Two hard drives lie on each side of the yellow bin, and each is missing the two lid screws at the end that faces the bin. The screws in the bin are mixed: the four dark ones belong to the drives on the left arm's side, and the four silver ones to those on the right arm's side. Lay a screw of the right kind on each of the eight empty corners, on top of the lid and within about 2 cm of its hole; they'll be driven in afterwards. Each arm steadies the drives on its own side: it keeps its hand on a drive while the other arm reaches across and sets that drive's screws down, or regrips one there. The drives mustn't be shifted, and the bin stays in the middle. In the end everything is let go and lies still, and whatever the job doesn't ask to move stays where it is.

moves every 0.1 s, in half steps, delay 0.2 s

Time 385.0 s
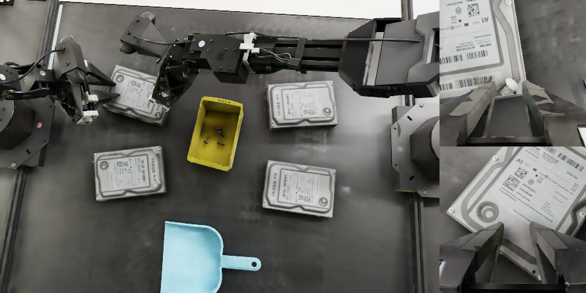C578 R439687320567571522531501405021 L468686323462592511545508589020

R494506498 L500468502
R496506498 L502438498
R496504500 L502414494500498504500
R496504498 L508392467503492510500
R496502498 L513380441505486514500
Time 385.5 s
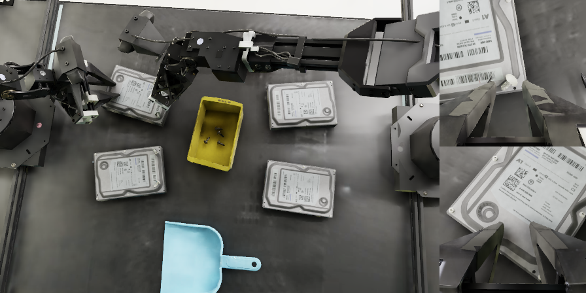C578 R439687320567571522531501405021 L469684323465593510545507589020

R494486498 L536396400507476516500
R494470498 L557418372507468516500
R508444500500502504500 L588432355507462518500
R526422502500504502500 L611440351507460520500
R556420501500508508500 L642454355507458522500
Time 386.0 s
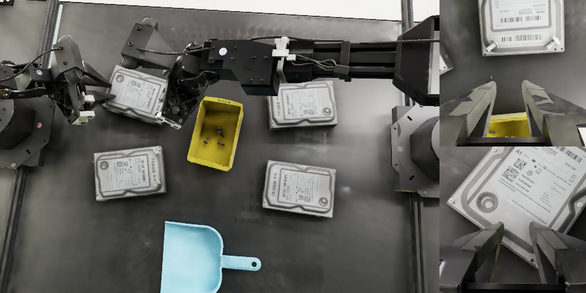C578 R436685319563574521531501405021 L475666305456589507531508595020

R576426498499514512500 L662470362507458522500
R599438488501520520500 L679494379507458522500
R613446483499522524500 L688510395507458522500
R627456473500526528500 L686536419505460520500
R634460466500528530500 L681552437505462518500
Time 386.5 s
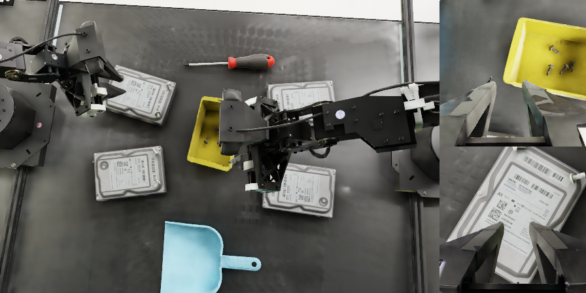C578 R448674317554583513520503402021 L507657275441580495499505600020

R635466452498530530500 L658576459503468514500
R635470442498532530500 L639592472503472512500
R624478435500530530500 L601596488502482506500
R616482431500530528500 L574590496502488502500
R600494430502528528500 L544574501502494498500
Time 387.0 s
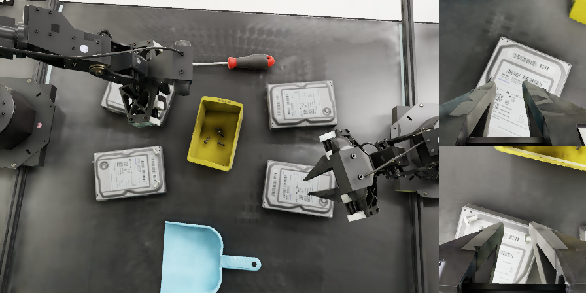C578 R473671307530596502496503400021 L541667263433571480472500596020

R588500433502526526500 L526564502502496494500
R569508444501520522500 L518546503504496494500
R555514455501516520500 L516534505504498494500
R541510474501510512500 L516528507504500494500
R529504486500506506500 L514524507504500492500
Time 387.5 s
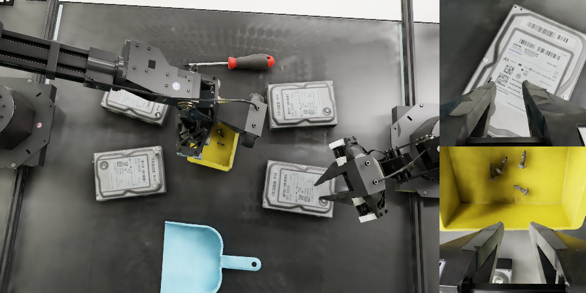C578 R488678293503600500476501403021 L546677262431569477469500595020

R522488495 L516524505504500492500
R522478499 L514522505504500492500
R520472501500500492500 L512518505502500494500
R520468501499500490500 L508512504
R522466501499500490500 L504506502
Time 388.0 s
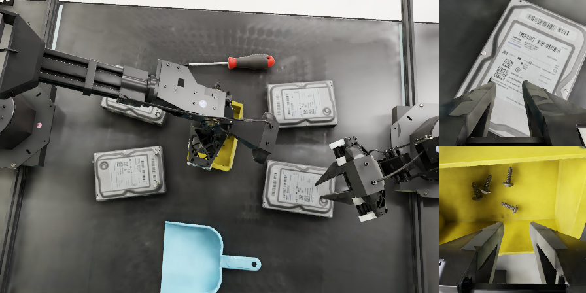C578 R490684290493600501472499404021 L548679262433571478469500595020

R522466499497500490500
R520466499497500490500
R514472499498500492500
R510476499500500492500
R508480502500498494500
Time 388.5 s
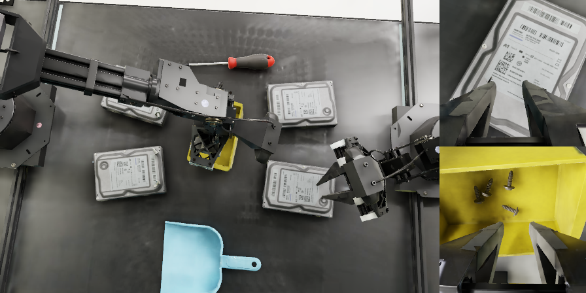C578 R491682290494600501472499404021 L548680262434571478468500595020

R506486502
R502494502
R502496504
hold
hold
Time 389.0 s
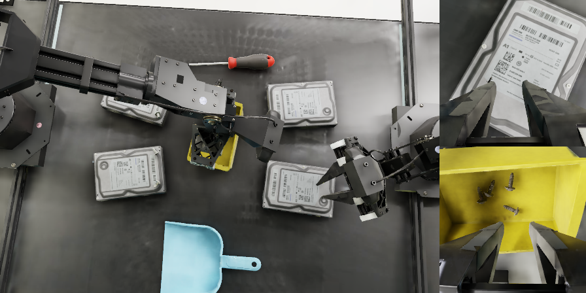C578 R493680290497600500472500404021 L548680263433571478469500595020

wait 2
R504500502498500496495 L504504502
R508500504498500494495 L508508504
R514508505497500488500 L516518505
R517520509495500488500 L520522507
R508538508498500492500 L526528506
R502552506498500496500 L529528508
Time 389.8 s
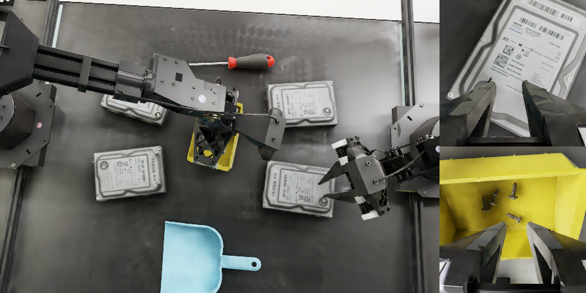C578 R495680290503600499472500404016 L550682263433571478469500595020

R494566502 L522522507
R488576503 L518518505
R488568501500502506500 L512512503
R486558503500502506500 L506506502
R486544503500500508500 L506506502
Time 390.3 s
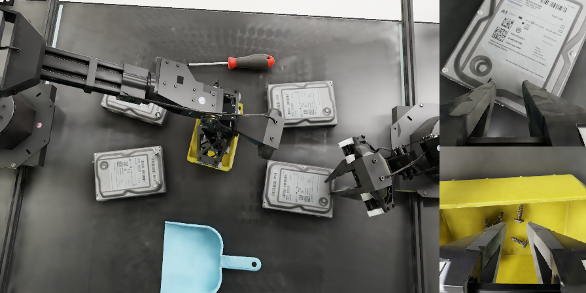C578 R498687291509600498473500404016 L554686265433571478469501595020

R486534503500500508500 L506506500
R486528503500500506500 L506506502
R488524503500500506500 L506506502
R486524503500502506500 L506506502
R486524503500502506500 L506506502
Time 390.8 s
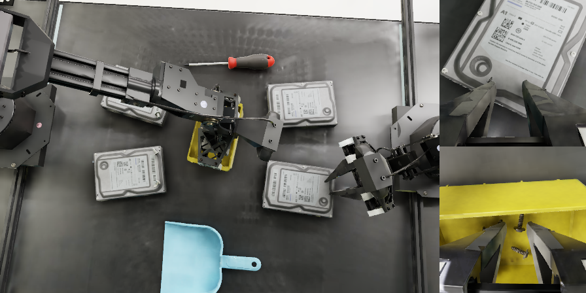C578 R498690291509600498473500404016 L554686265432570478469501595020

R490518503 L506506500
R492512502 L504504500
R496506500 L504504502
R498504500 L502504502
L504504500
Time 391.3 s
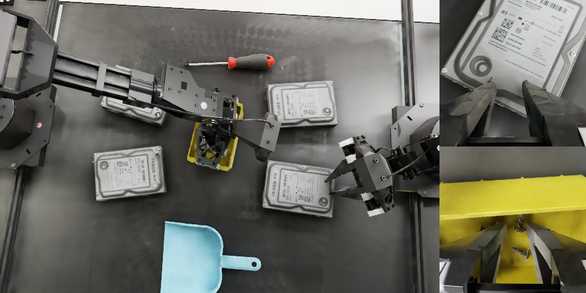C578 R496693291506600498472500404016 L554686265432570478469500595020

L504502500
L504502500
L504504502
L502504500
L504504500
hold
L504504502
R500500498500500500484 L504502500
R500500500500498500484 L504504502
R500500500500498500492 L504504500
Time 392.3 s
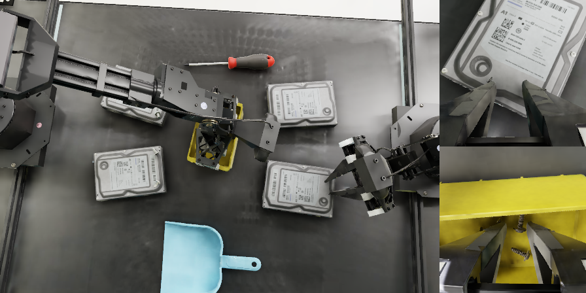C578 R496693291506600498472500404013 L554686265432570478469500595020

R500500498500500500492 L502504500
R500500498500500500492 L504504502
R500480500 L504502500
R500460500 L502502502
R511424487498500496492 L504504500
R527390476497500490492 L504504500
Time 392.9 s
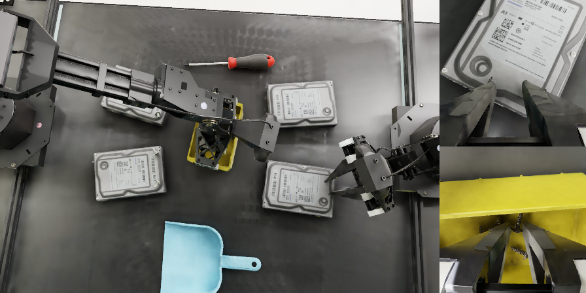C578 R495693291504600498472499404009 L554686265432570478469500595020

R551386447495498480492 L504504500
R567396416494500474492 L504504500
R580430391492502470492 L504504502
R587456379490504469492 L504504502
R585494385490502471492 L504504502
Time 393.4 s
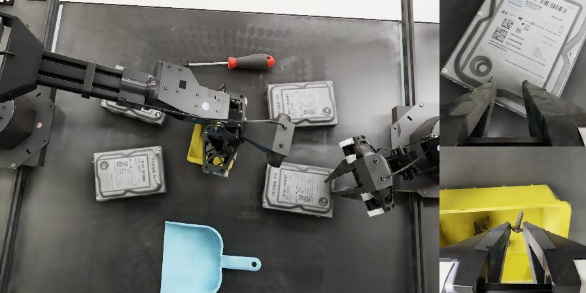C578 R502677283512599496474500404009 L554686265432570478469500595020

R584512391492500472492 L504504500
R567528416495500476492 L504504500
R552536437495502480492 L504504500
R532534466497502488492 L504504502
R521530485498500492492 L502502502
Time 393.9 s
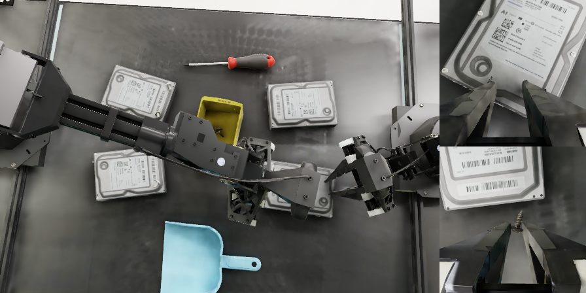C578 R518682260530595491472499404009 L554686265432570478469500595020

R514516493 L504504502
R510502493 L504504500
R506498496 L504504502
R504498498 L504504500
R504494496 L502504502
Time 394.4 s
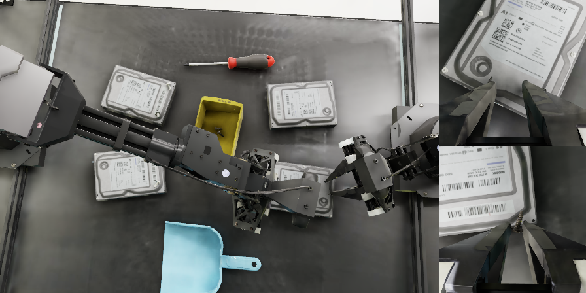C578 R520687259532594490472499404009 L554686265432570478469500595020

R504492496 L504504500
R502496498 L504502500
R504494496 L504504500
R502496496 L502504502
R502494496 L502504502
R502496498 L504502500
R500496496 L506504500
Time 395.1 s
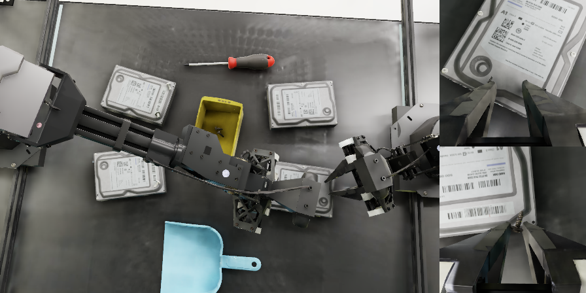C578 R520687259533594490473499404009 L554686265432570478469500595020

L504504500
L504504502
L504504502
L504504502
L504504500
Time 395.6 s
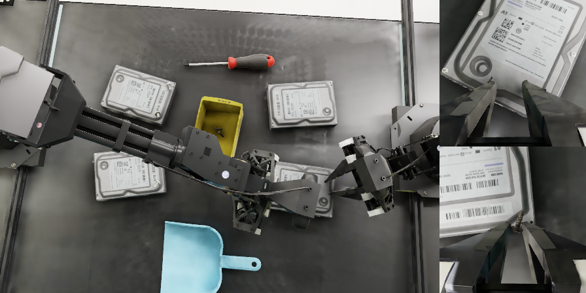C578 R520687258533594490473499404009 L554686265432570478469500595020

R504500500 L504504500
R506502498 L504502500
R506504498 L504504502
R504508496 L504504500
R502508498500500500514 L504504500
R500508498500500500510 L502504502
R502506498500500500507 L504502502
R500506500 L504504502
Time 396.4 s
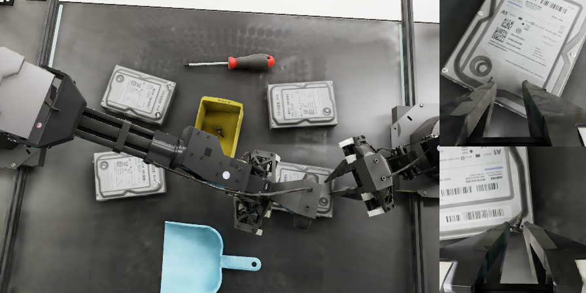C578 R521686258534594490473499404018 L554686265432570478469500595020

R500506498 L504504500
L504504500
R502484498 L504504500
R502464498 L502504502
R489440519502502506500 L504502502
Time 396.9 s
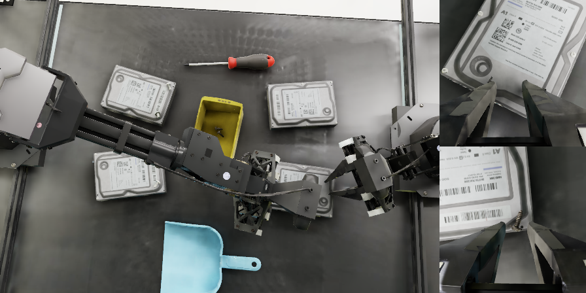C578 R521687258533594490473499404018 L554686265432570478469500595020

R478418535504504508500 L504504502
R462416568505508512500 L504504500
R450434597507510516500 L504504500
R431462626509510523500 L502502500
R418482637512510529500
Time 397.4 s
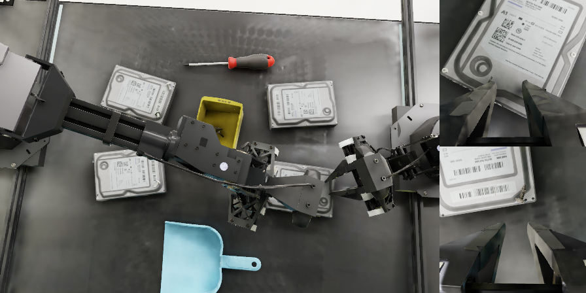C578 R515676265525597491467500406018 L554686265432570478469500595020

R414492633512512531500 L504504500
R415496625512512529500 L504504500
R426512605510510525500 L504504500
R437522588507508522500
R457532557505506514500 L504504502
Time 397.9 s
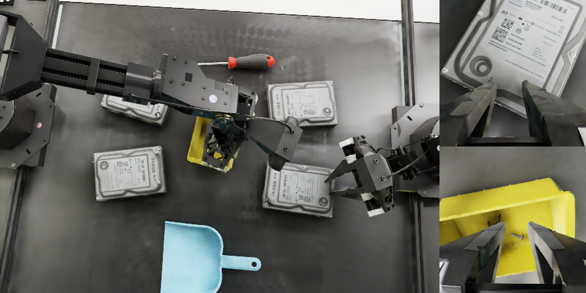C578 R501675289505600498459500409018 L554686265432570478469500595020

R474534530502502508500 L502502502
R485526511 L504504500
R486524507 L504504500
R488520507 L504504500
R488516507 L504504502
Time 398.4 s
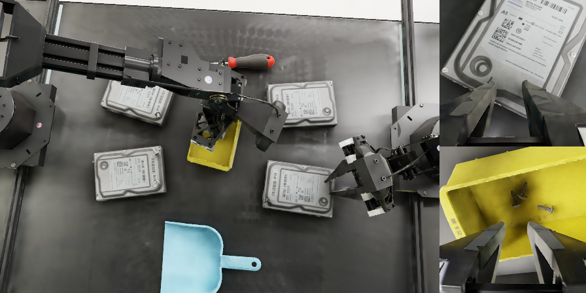C578 R496680298499600501457500410018 L554686265432570478469500595020

R488514507 L502502502
R488512507 L504504502
R488512507 L504502500
R488512507 L504504500
R488510503
